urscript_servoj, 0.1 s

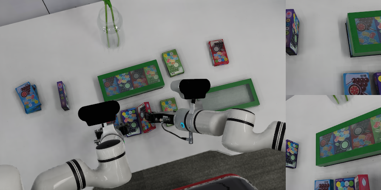R joints 22 105 -141 -82 -152 -34 248, 336 -25 65, 38 47 -79, -2 -86 -52, 15. L joints -49 -109 156 80 156 65 -267, 332 94 49, 38 -1 -93, -2 -100 0, 52. Camera 130 57 1077, 26 -7 -96, -27 -96 0
servoj([0.3921, 1.8340, -2.4680, -1.4304, -2.6506, -0.5848, 4.3261]) # right
rq_move(193) # right
servoj([-0.8565, -1.8950, 2.7222, 1.4005, 2.7293, 1.1420, -4.6515]) # left
rq_move(36) # left

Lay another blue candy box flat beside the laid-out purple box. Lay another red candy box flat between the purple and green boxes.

servoj([0.3921, 1.8340, -2.4680, -1.4301, -2.6511, -0.5848, 4.3295]) # right
rq_move(220) # right
rq_move(42) # left
